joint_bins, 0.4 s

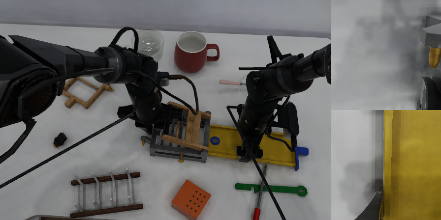R joints 17 139 -73 -1 29 116, 352 -188 25, -2 -1 -100, -100 9 2, 84. L joints -32 146 -97 -8 41 -23, 368 26 38, -2 -14 -99, -8 -99 14, 14. Camera 8 -16 694, 54 3 -84, 5 -100 0

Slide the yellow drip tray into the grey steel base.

123 127 135 127 120 125 110 128 127 128 128 128 128 0
